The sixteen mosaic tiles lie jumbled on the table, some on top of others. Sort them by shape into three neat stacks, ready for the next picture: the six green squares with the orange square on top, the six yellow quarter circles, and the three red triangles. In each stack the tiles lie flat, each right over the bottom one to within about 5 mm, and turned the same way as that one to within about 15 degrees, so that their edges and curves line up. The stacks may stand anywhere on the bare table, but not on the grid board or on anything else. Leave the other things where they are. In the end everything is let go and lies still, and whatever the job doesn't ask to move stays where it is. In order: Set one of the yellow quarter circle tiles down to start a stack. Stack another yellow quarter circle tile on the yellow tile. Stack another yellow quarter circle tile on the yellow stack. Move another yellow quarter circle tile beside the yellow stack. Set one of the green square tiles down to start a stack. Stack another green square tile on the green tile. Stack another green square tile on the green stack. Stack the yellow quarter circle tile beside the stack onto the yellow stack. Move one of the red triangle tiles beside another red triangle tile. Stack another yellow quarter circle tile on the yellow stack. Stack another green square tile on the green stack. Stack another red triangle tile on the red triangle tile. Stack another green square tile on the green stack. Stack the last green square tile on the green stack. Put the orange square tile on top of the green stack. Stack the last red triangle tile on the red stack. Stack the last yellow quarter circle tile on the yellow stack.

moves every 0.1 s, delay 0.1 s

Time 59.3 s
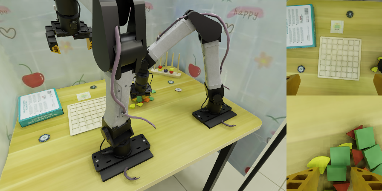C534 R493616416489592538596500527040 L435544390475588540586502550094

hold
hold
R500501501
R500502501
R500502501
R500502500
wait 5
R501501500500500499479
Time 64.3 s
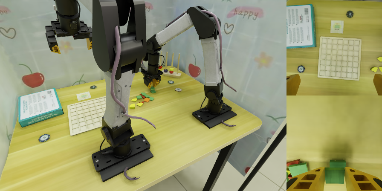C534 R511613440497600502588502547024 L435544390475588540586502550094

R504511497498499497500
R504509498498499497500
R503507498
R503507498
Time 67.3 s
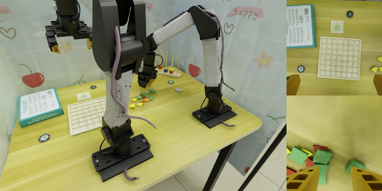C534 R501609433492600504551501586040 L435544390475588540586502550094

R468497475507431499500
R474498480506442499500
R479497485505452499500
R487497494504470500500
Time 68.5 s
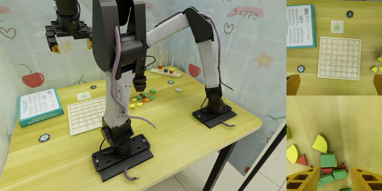C534 R489608423490599503469494595040 L435544390475588540586502550094

hold
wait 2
R504510497499500497500
R507520495498500494500
R509524494497500492500
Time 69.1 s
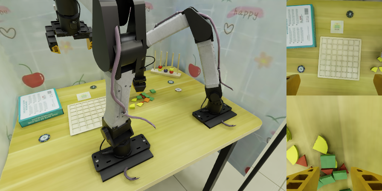C534 R489609423491600502468495595040 L435544390475588540586502550094

R510524495497501492500
R508517497498501495500
R507512498499501496500
R506507498
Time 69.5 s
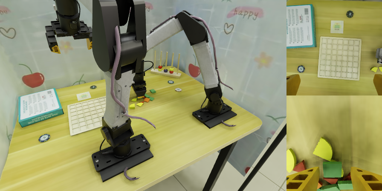C534 R491615422498600500468499595040 L435544390475588540586502550094

R505506498
R505504499
R504504499
R504503499
R504503499
R504503499
R504503499
R504503499
R504503499
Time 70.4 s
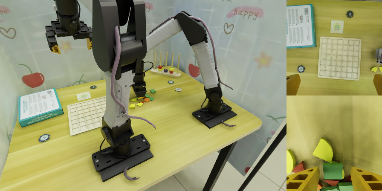C534 R491616422499600500468500595040 L435544390475588540586502550094

R504503499
R503502499
R502501499
hold
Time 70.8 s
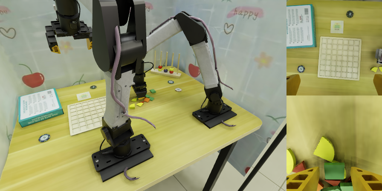C534 R492617422500600500468500595040 L435544390475588540586502550094

hold
hold
hold
R500500500500500501480
R500500500500500501480
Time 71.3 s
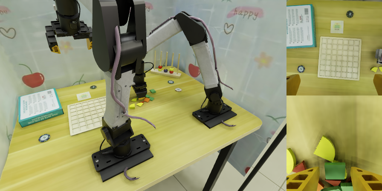C534 R492617421500600499468501595031 L435544390475588540586502550094

R500499500500500500489
hold
R498498501
R498498501
R496492501501500503506
R495485502501500505500
R492477503502500507500
R490469504503500510500
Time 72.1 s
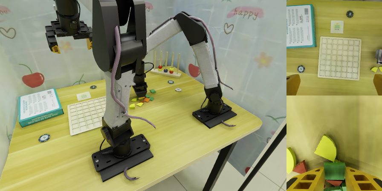C534 R493617421501600499468501595024 L435544390475588540586502550094

R501466514504498510500
R515468522504495508500
R533476534504491505500
R543483544504488503500
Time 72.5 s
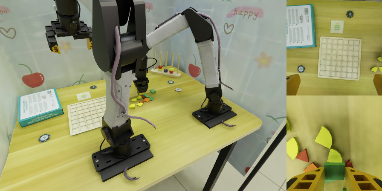C534 R495610424495600502467496594024 L435544390475588540586502550094

R542488542505486502500
R535489537505484503500
R520490522504487503500
R509491512503490503500
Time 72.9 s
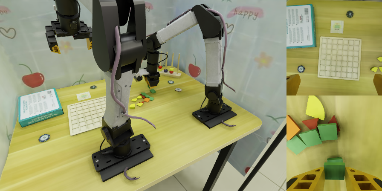C534 R510609437495600504459494591024 L435544390475588540586502550094

R501492505503493503500
R500492504502496503500
R499491504502497503500
R499491504502498503500
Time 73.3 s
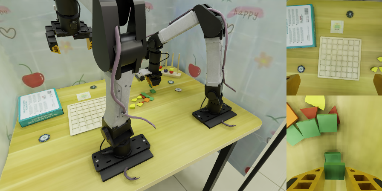C534 R510608437494600504454494589024 L435544390475588540586502550094

R499492504502499503500
R500495503
R501499502
hold
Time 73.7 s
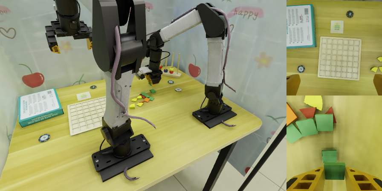C534 R510606438491599506453491588024 L435544390475588540586502550094

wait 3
R502510498498500497500
R504519498496499494500
R505524497495499493500
R506529496494499492500
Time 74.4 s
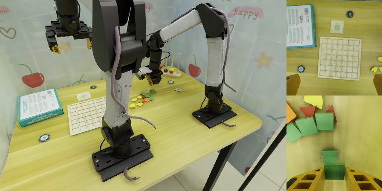C534 R510608438493600505453492588024 L435544390475588540586502550094

R505523497495500493500
R504519497496500494500
R503514497497500496500
R502511498497500497500
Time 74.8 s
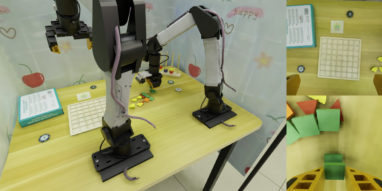C534 R511612438498600502452497588024 L435544390475588540586502550094

R502509498498500497500
R502509498498500497500
R502509498498500497500
R502509498498500497500
R501508498498500498500
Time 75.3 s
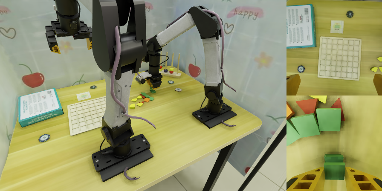C534 R511613438499600501452498588024 L435544390475588540586502550094

R500504499
hold
hold
hold
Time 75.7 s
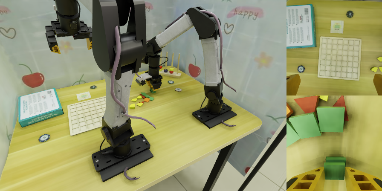C534 R512615437500600500452500588024 L435544390475588540586502550094

R499500500500500500517
R499500500500500500517
R499499500500500500510
hold
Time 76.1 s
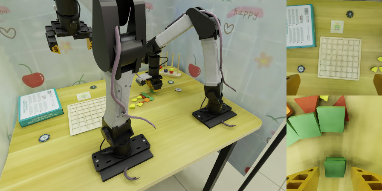C534 R512615437500600500452500588040 L435544390475588540586502550094

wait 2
R497492501501500503500
R495485502503500505500
R494478503504500507500
R492470504506500509500
R485472491506499508500
R479479477505498505500
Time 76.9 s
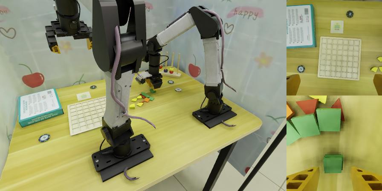C534 R511612438497600502452497588040 L435544390475588540586502550094

R470486458505498502493
R464488447505499501493
R461489444506501501500
R460493445507503501500
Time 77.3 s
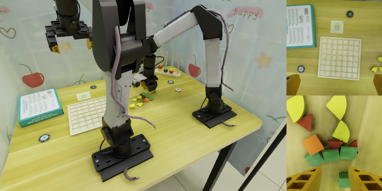C534 R499609420494600504445493583034 L435544390475588540586502550094

R467500454506504500500
R474502462505505499500
R484499481505506500500
R490496494504505501500
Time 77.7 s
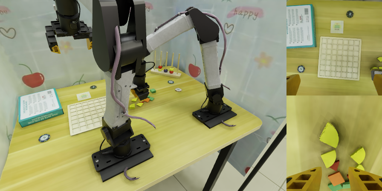C534 R491610406497600506444493582034 L435544390475588540586502550094

R495495502504504502500
R496495503503503502500
R496496503503502501500
R497496502503502501500
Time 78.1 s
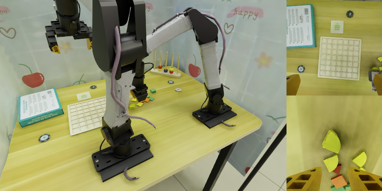C534 R490610405497600508446492584034 L435544390475588540586502550094

R496496502503501501500
R498498501
R498498500
hold
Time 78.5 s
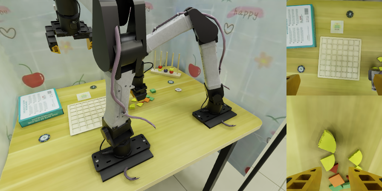C534 R489609406496599511447489584034 L435544390475588540586502550094

hold
hold
hold
R504511498499500497500
R508521497499500493500
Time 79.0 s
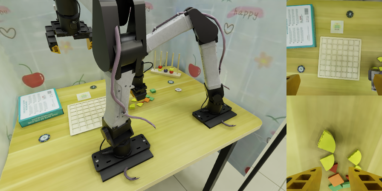C534 R489609406496599511447489584034 L435544390475588540586502550094

R510526497499500491500
R510525498499500492500
R508517499499500494500
R507511499499500496500
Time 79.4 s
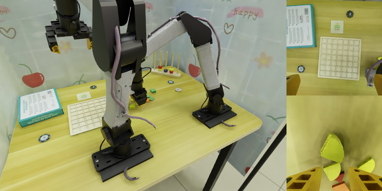C534 R491617405505599510446494584034 L435544390475588540586502550094

R505507499
R504504500
R504503500
R504503500
R504503500
R504503500
R504503500
R504503499
R504503500
R504503500
R504503500
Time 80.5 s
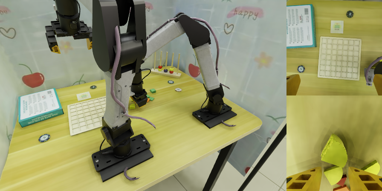C534 R492618405506599510446495584034 L435544390475588540586502550094

R503502500
R502502500
hold
hold
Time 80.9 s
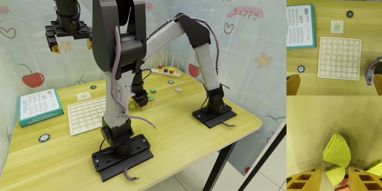C534 R493618405507599509446496584034 L435544390475588540586502550094

hold
R500500500500500500486
R500500500500500500486
R500500500500500500493
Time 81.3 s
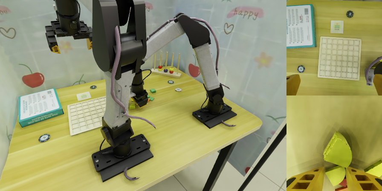C534 R493618405507599509446496584024 L435544390475588540586502550094

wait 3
R504493502500501502506
R508486505500502503500
R509478505501502505500
R505470506501503509500
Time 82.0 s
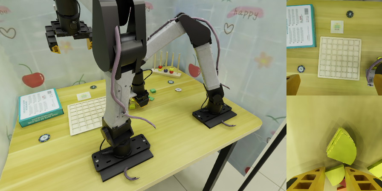C534 R495618405508599509447497584024 L435544390475588540586502550094

R491464502498491510500
R481462497495480509500
R469467489492464509500
R457468485490453512500
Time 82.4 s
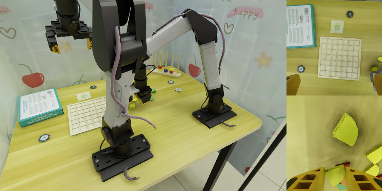C534 R494611404503600507436497577024 L435544390475588540586502550094

R458475483490451512500
R464485482491453510500
R477492486493467507500
R485492491496479505500
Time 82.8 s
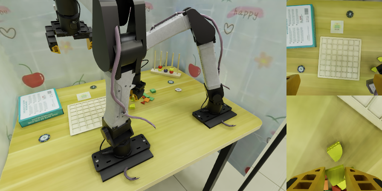C534 R485608401495600498412496548024 L435544390475588540586502550094

R488489495497489505500
R488489497498494505500
R488489497498496505500
R488489498499497504500
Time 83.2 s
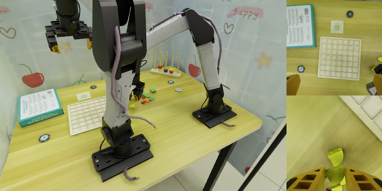C534 R484607400494600495407496537024 L435544390475588540586502550094

R491491498499498503500
R494495499
hold
hold
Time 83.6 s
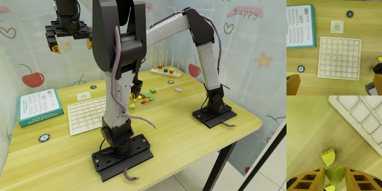C534 R481605399491599494407493536024 L435544390475588540586502550094

hold
hold
R503510500500500497500
R506520499499500494500
R508525499499500492500
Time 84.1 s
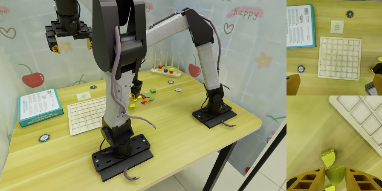C534 R482606399492600494407495536024 L435544390475588540586502550094

R508524499499500493500
R506516499500500495500
R506511500500500496500
R505507500
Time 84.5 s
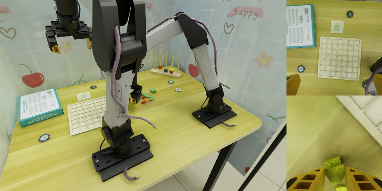C534 R483613399499600493407502536024 L435544390475588540586502550094

R504505500
R503503500
R503502500
R503502500
R503502500
R503502500
R503502500
R503502500
R503502500
R503502500
R503502500
R503502500
R503502500
R502502500
